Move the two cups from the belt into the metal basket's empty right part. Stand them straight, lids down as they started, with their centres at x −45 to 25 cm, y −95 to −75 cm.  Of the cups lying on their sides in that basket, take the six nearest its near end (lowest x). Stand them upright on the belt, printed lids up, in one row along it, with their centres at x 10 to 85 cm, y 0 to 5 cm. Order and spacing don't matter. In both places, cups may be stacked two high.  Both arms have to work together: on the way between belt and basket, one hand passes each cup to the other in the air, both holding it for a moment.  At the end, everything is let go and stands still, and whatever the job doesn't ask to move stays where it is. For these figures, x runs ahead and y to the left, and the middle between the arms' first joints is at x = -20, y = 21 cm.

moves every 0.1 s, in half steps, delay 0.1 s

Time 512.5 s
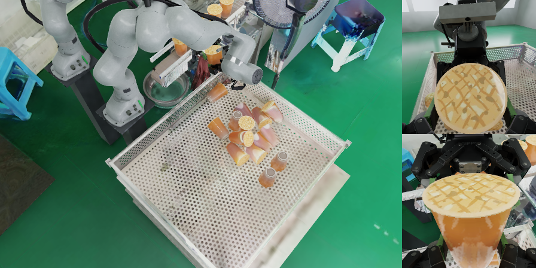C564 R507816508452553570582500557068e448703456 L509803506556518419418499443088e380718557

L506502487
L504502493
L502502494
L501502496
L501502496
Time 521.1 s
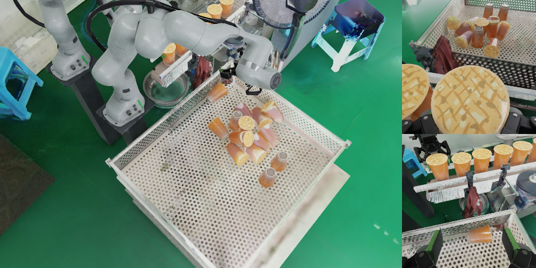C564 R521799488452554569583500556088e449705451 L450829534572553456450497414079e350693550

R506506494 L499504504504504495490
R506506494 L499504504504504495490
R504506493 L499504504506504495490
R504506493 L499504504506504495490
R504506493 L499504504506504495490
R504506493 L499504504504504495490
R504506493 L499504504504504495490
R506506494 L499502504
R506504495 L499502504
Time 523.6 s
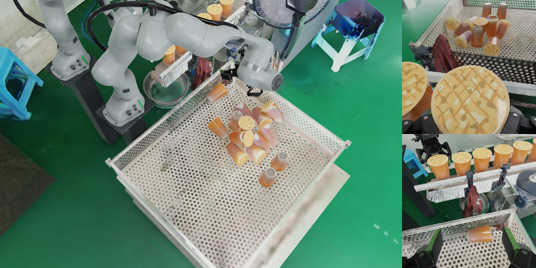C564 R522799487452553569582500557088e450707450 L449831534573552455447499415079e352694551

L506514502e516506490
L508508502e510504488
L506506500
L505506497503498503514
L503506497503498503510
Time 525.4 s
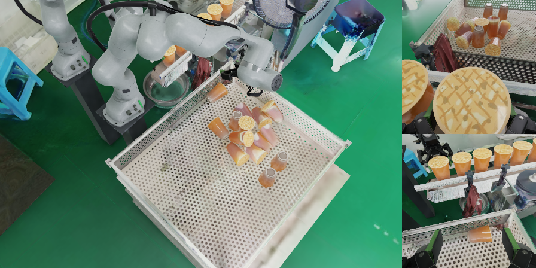C564 R522799487452553569582500557088e450707450 L450833535573551455448500414088e353695551

L460486521
L444472531
L429446539
L420420542
L416400541
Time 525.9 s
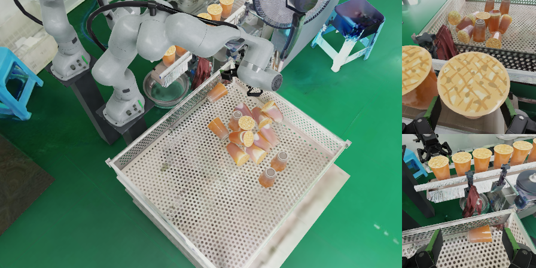C564 R522799487452553569582500557088e450707450 L443832540573554457449500414088e348693550

L415390536
L427400525
L436416518
L454440507
L466460502
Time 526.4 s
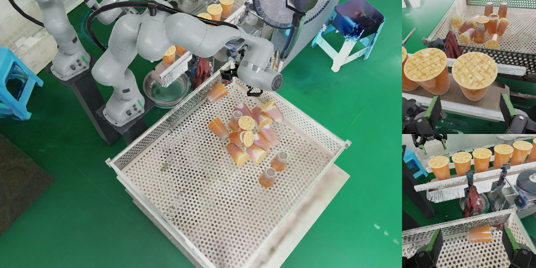C564 R522799487452553569582500557088e450707450 L434819546573553457449501414088e333687546

L477474499
L482482498
L485484500
L485484500
L485482500
L485482500
L485482500
L485482500
L485482500
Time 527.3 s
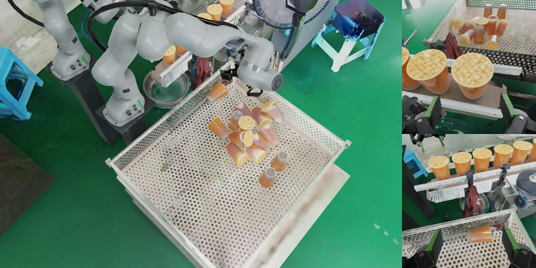C564 R522799487452553569582500557088e450707450 L433818546573552457449501414088e328686545

L487484502
L489486501
L492490498
L497494497
L499496496
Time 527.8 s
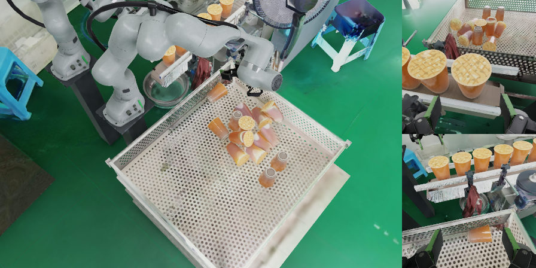C564 R522799487452553569582500557088e450707450 L431816546573552456449500414088e326686544

L499498496
hold
hold
hold
hold
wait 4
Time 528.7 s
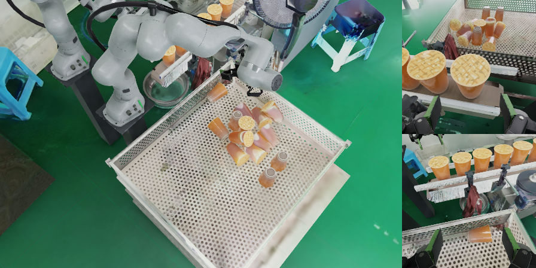C564 R522799487452553569582500557088e450707450 L431816546573552455448499414088e326686544

hold
hold
hold
hold
hold
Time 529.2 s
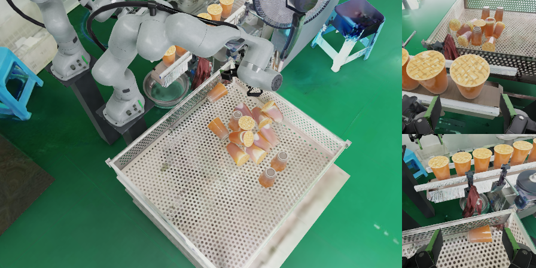C564 R522799487452553569582500557088e450707450 L431816546573552455448499414088e326686544

hold
hold
hold
hold
hold
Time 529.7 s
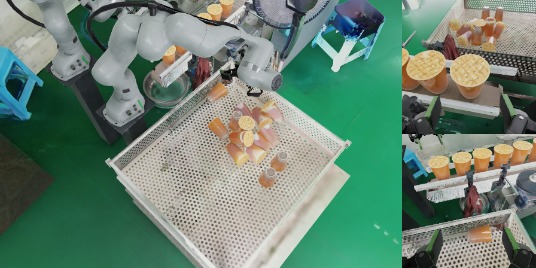C564 R522799487452553569582500557088e450707450 L431816546573552455448499414088e326686544

done
